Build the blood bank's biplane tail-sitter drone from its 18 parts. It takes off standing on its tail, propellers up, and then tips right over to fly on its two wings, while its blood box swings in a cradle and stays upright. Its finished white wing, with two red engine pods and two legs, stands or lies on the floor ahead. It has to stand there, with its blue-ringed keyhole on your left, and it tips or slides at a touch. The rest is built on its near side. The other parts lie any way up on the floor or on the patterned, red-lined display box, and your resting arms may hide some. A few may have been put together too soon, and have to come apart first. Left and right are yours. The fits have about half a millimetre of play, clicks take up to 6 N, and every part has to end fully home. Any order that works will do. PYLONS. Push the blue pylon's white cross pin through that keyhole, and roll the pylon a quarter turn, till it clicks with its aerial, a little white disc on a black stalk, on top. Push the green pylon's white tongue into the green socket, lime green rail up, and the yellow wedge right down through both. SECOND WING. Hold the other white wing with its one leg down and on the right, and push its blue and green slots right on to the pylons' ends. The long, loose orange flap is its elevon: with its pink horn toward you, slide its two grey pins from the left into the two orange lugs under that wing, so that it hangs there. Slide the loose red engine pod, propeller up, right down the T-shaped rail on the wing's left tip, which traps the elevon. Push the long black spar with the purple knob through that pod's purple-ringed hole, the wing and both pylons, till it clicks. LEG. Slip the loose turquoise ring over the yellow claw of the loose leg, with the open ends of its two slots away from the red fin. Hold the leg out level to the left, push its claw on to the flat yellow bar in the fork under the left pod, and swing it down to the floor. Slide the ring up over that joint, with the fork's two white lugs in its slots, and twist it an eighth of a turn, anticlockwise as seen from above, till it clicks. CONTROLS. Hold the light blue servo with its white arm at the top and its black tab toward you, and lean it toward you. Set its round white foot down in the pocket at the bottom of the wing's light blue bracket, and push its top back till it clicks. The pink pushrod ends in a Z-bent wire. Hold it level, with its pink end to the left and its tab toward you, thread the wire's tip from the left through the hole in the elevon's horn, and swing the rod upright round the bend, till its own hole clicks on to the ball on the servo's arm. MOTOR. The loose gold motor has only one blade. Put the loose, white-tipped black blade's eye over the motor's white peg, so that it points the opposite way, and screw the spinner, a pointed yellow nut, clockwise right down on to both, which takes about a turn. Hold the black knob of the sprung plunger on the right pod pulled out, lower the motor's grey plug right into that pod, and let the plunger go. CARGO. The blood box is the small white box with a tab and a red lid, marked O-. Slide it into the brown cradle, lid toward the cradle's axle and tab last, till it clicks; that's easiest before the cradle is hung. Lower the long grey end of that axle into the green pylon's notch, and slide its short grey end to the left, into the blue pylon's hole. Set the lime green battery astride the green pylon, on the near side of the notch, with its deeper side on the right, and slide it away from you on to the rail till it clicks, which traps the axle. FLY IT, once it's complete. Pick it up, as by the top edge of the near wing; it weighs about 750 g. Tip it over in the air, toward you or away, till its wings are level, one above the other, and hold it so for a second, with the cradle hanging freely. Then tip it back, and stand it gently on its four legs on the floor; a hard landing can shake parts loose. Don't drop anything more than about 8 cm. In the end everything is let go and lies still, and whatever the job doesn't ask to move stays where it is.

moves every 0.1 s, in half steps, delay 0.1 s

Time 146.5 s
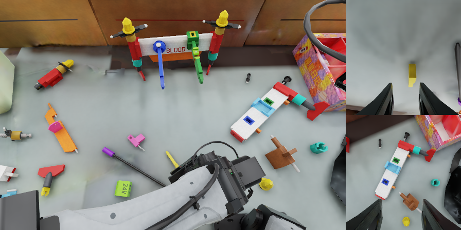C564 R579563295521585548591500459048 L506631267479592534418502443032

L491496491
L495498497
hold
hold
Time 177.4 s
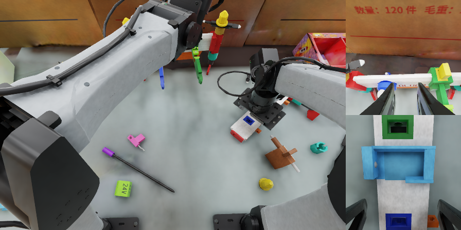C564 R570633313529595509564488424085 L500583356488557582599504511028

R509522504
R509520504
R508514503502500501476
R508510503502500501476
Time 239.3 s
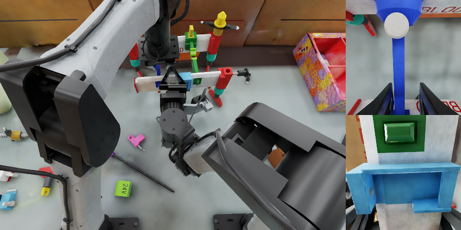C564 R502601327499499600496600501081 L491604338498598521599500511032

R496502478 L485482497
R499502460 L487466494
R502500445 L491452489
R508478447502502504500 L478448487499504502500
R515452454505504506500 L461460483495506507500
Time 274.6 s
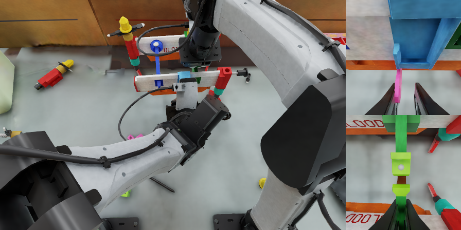C564 R515602340496595531600501508010 L506618319491551585599500511022

L497498500
hold
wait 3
L492496494
L486494488
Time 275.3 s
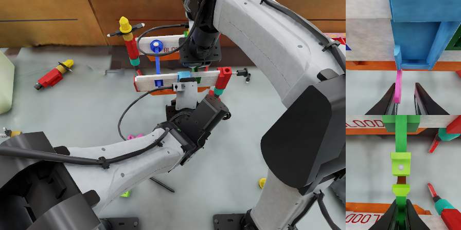C564 R515602340496595531600501508010 L506618319491551585599499511022

L491486474
L498480464
L501478460499500502523
L503478458498500503523
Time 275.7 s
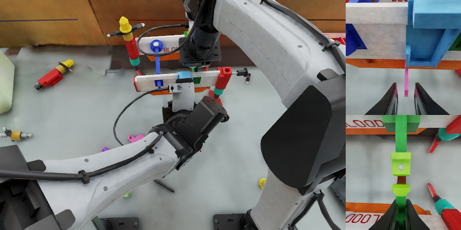C564 R515602340496595531600501508010 L505615316491551586599498511028

L488476472495500511512
L475472487491498516500
L468462497491500520500
L468450504490502522500
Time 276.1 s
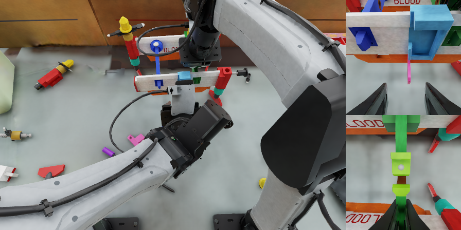C564 R515602340496595531600501508010 L503611312491552585599500511045

L461446504488502524500
L460450501486504524500
L460454494483506525500
L461456490481508523500
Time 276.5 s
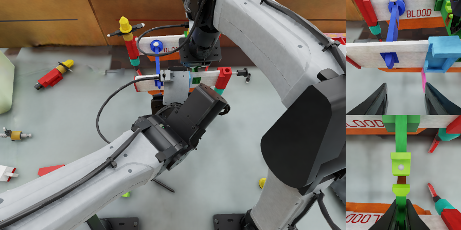C564 R515602340496595531600501508010 L497602313485554583599508513045

L459456486481508523500
L458456483480508522500
L456456479480508522500
L456456476480508522500
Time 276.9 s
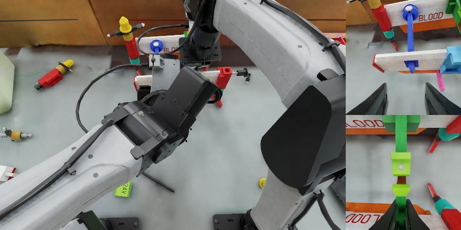C564 R515602340496595531600501508010 L489593312480558579598517512045

L450454470480510522500
L446452465478510521500
L438458476473510525500
L436464490469510527500
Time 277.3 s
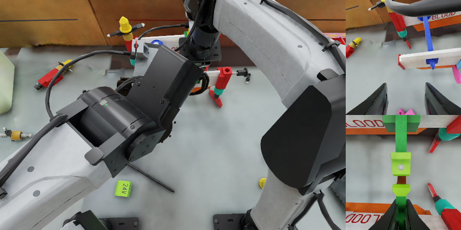C564 R515602340496595531600501508010 L480585308476561575596526509045

L439490518465514529500
L446514538459516530500
L458530549461518529500
L462532554461522524500
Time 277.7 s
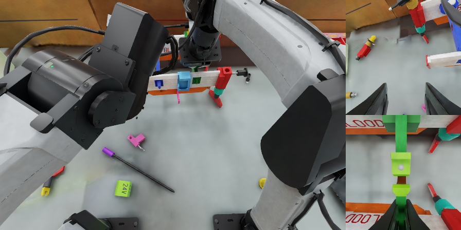C564 R515602340496595531600501508010 L468581312468568566592538505045

L459526555466524518500
L452520559468522514500
L474516545476520510500
L473520542477522508500
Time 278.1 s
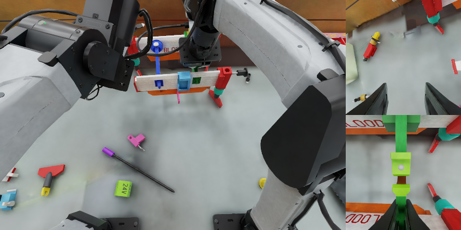C564 R515602340496595531600501508010 L457585320464574556588547495045

L466522542475522507500
L448524549474520509500
L464520541479518505500
L466524535479520505500
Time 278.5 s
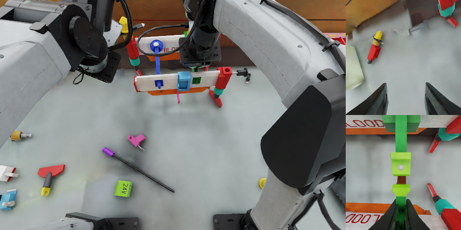C564 R515602340496595531600501508010 L449588326463579550586549486045

L459524537479522502500
L442526545479520502500
L459524535483516500500
L462526530483520500500
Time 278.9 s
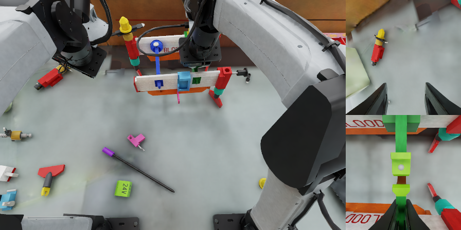C564 R515602340496595531600501508010 L438591330463582544584550478045

L457526531483522500500
L440528536481522499500
L455526530486516500500
L461534531487518498500
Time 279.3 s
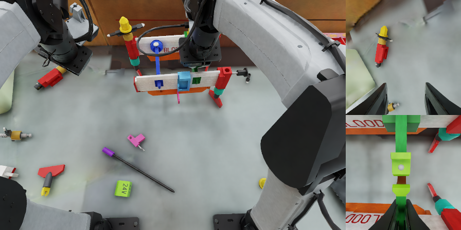C564 R515602340496595531600501508010 L428594333464585539582549471045

L460538536488520496500
L450544548486520495500
L458538539491514496500
L462540537492516497500
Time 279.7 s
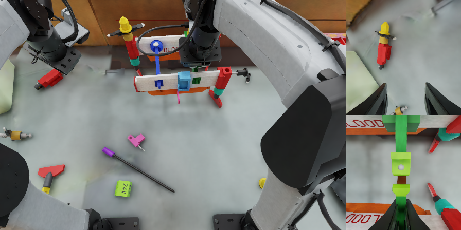C564 R515602340496595531600501508010 L419599337466587535581546464045

L460540536493518495500
L446546545493518495500
L454538538495514497500
L455542532495516497500
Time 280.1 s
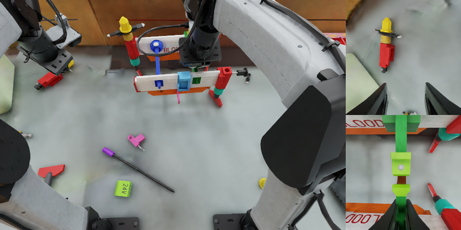C564 R515602340496595531600501508010 L410605339467589532580544459045

L455544532496518495500
L444550539496518495500
L454544531496514495500
L456548525496514495500
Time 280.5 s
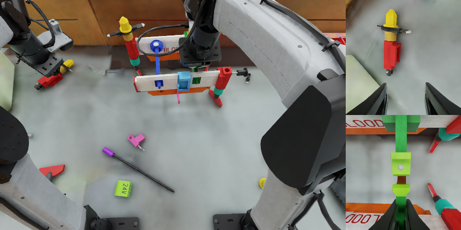C564 R515602340496595531600501508010 L400610341469590530579542455045

L457548523496516495500
L444554527499518494500
L455548522499514494500
L459548517499514494500
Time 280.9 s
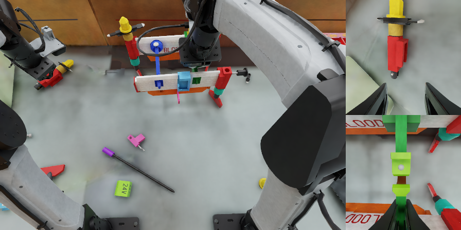C564 R515602340496595531600501508010 L391616342470591528578540452045

L466542520499516494500
L467540523501516496500
L469542520501514496500
L475540514499512494500
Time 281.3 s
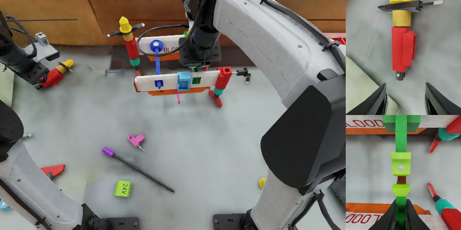C564 R515602340496595531600501508010 L384621342472592527576539449045

L486532517499510494500
L492528519502510494500
L494528515502510494500
L494530513500510493500
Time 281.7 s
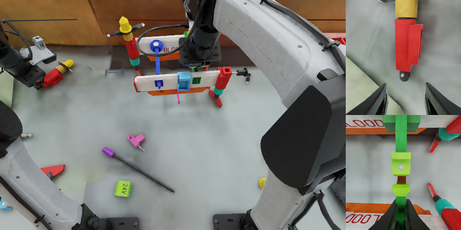C564 R515602340496595531600501508010 L380623342472592527576538447045

L491534513500508493500
L491534513499508494500
L494532513499508494500
L498526513502508494500
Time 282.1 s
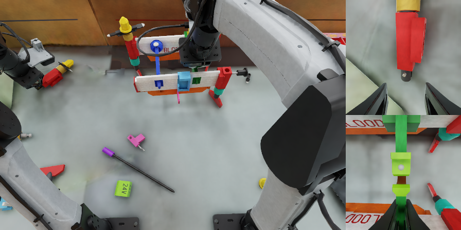C564 R515602340496595531600501508010 L378625342473592527575538446045

L502522514502508494500
L504522515502508494500
L506522516502506494500
L506522516502506494500
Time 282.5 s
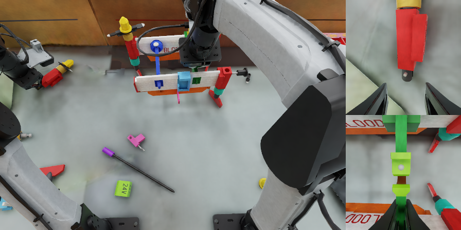C564 R515602340496595531600501508010 L377626341473592527575538445045

L506520516502506494500
L506518512501504496500
L504512508
L502502504
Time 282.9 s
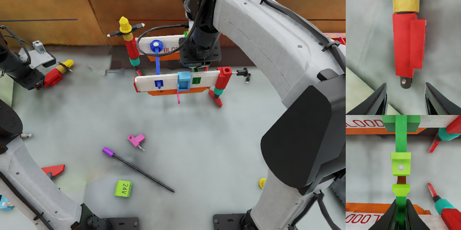C564 R515602340496595531600501508010 L377628343476593528575536444045

L502498504
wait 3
L497512505
L495522507
L494532508
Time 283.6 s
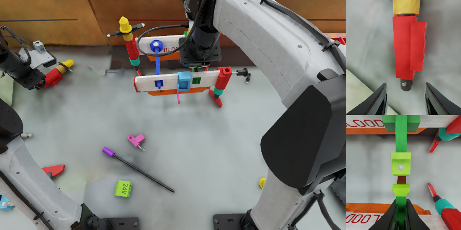C564 R515602340496595531600501508010 L377629344476593529575536444045

L497528505
L497524505
L497520505
L495520507
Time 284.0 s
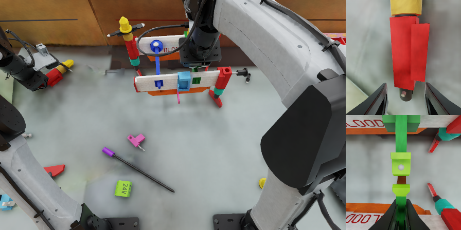C564 R515602340496595531600501508010 L377633345476593528575536444045

L494520505
L494520505
L495518504
L496512502
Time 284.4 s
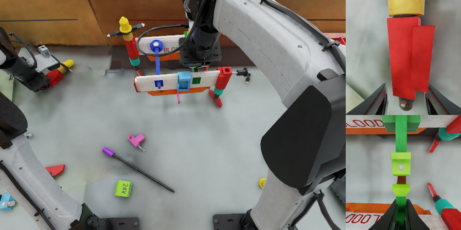C564 R515602340496595531600501508010 L376635346476593528575536444045

L497508500
L498504499499500502489
L498504499499500502489
L498504499499500502494
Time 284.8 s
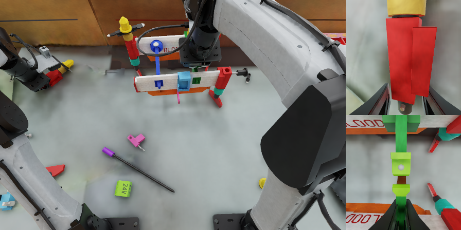C564 R515602340496595530600501508010 L376636346476593529574536444038

L500504497
L500504497
L500504497
L501504496498500499487
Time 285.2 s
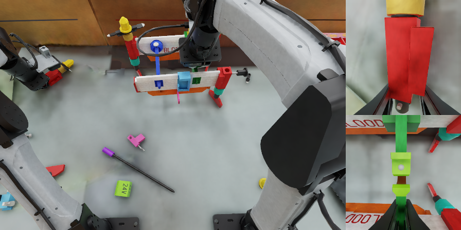C564 R515602340496595530600501508010 L376636346476593529574537444035

L501504496498500499487
L501506496498500499491
L501506496498500499495
L501506496498500499495
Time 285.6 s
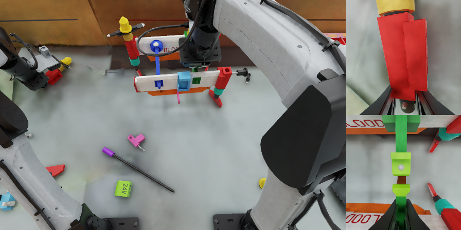C564 R515602340496595530600501508010 L376636346476593529574537444028

L501506496498500499495
L501504496498500499472
L501504496
L501506496498500499473
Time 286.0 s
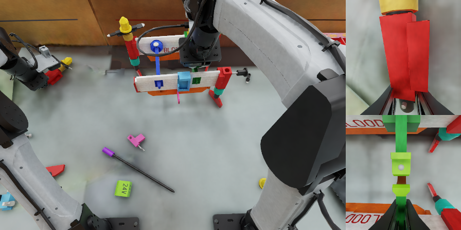C564 R515602340496595530600501508010 L376636346476592529574537444027

L501506496497500500473
L501506496497500500473
L501504496
L502504497
L502506497
L502506497
L502504497
L502504497
L502504497
L502504497
L502504497
L502504497
L502504497
L502504497
L502504497
L501492498
L500478500
L504468501500506500490
L509458501502512501490
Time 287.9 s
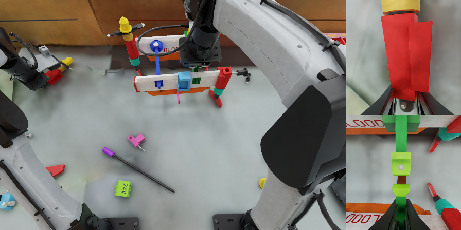C564 R515602340496595530600501508010 L376636346476593529574537443027

L513460502504524501490
L520460499504534501490
L529458496507544500490
L531456497510548500490
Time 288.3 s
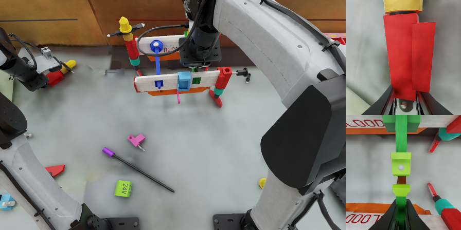C564 R515602340496595530600501508010 L377635345478593530567537436026

L533456498512550501490
L534454504516552501490
L535450505518554503490
L537448504519556504490
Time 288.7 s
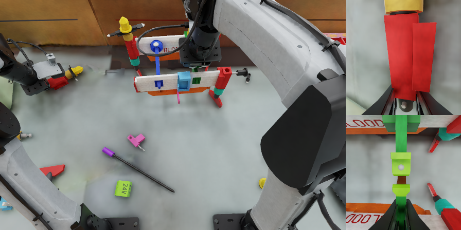C564 R515602340496595530600501508010 L381635343486593534551537422026

L538446505521556505490
L537444506523554506490
L526444511521540505490
L521448515523536506490
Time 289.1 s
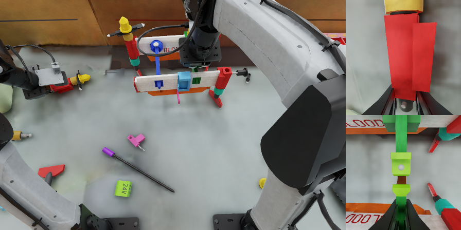C564 R515602340496595530600501508010 L387635340494592539530539413026

L519452515523532506490
L518454513522528503490
L514460515519520501490
L509466516514512500490
